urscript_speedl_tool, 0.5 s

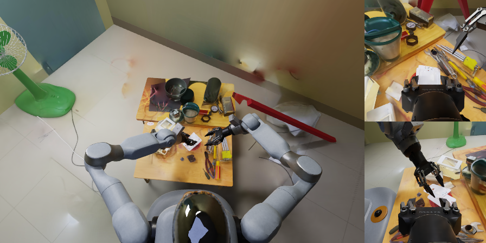R 133 1196 522, -77 63 -9, 8 24 97, 67. L 59 1264 562, 53 79 32, 67 -15 -73, 62. Camera 1352, -1 88 48, 100 1 0

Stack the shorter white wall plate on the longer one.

speedl(in_tool([-0.031, 0.035, -0.020, -0.07, -0.44, -0.29]), a=5) # right
rq_move(88) # right
speedl(in_tool([-0.013, -0.010, 0.054, 0.21, -0.23, 0.16]), a=5) # left
rq_move(202) # left
